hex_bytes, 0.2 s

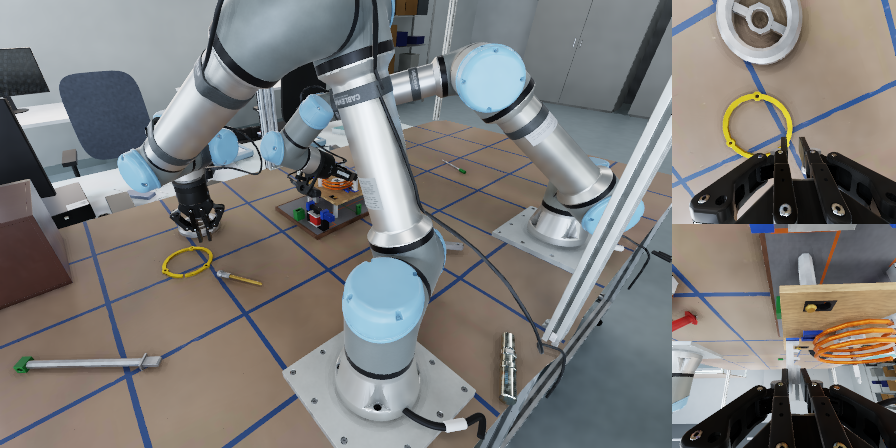R 44 430 950, 66 50 56, -64 0 77, 18. L -358 502 727, 0 100 0, 97 0 23, 19. Camera 579, -1 54 84, 100 1 0

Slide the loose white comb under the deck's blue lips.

81A809810800800800FF5800800800800800800C5B
